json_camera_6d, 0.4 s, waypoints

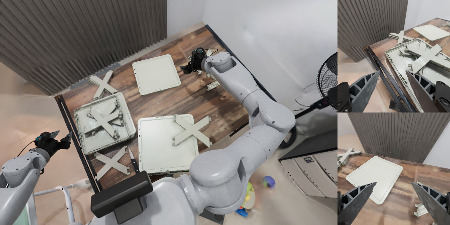R 91 -271 946, -56 -30 77, 70 -67 25, 82. L -487 99 826, 6 -46 89, 100 9 -2, 59. Camera 935, 0 -37 -93
{"right": {"position": [0.091, -0.271, 0.946], "rotation": [-0.446, -0.677, -0.585, 0.698, -0.672, 0.246], "gripper": 0.082}, "left": {"position": [-0.487, 0.099, 0.826], "rotation": [0.074, -0.885, -0.461, 0.995, 0.094, -0.020], "gripper": 0.059}}

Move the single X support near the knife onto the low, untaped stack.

{"right": {"position": [0.091, -0.271, 0.946], "rotation": [-0.446, -0.677, -0.585, 0.698, -0.672, 0.246], "gripper": 0.082}, "left": {"position": [-0.383, 0.209, 0.811], "rotation": [0.382, -0.845, -0.375, 0.864, 0.470, -0.179], "gripper": 0.057}}
